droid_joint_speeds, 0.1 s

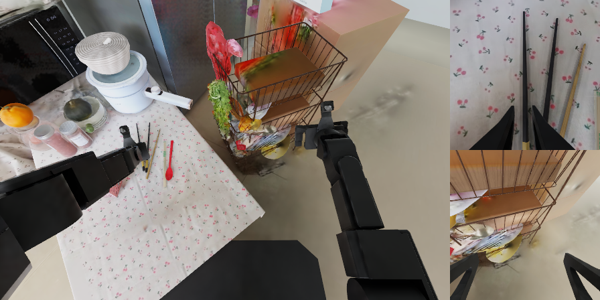R joints -6 8 0 -85 0 1 35, 606 -261 209, 83 -7 -56, 1 -99 14, 99. L joints 36 -24 -72 29 87 16 -2, 627 380 29, 61 21 -77, 32 -95 0, 20. Torso joints 180. Base. Camera 218 27 733, 50 0 -86, 0 -100 0

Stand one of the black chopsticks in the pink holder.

[0.00, 0.00, 0.00, 0.00, 0.00, 0.00, 0.00, 0.01, 0.00, 0.00, 0.01, -0.02, 0.01, -0.05, 0.00, 0.78, 0.000, 0.000, 0.000, 0.00]
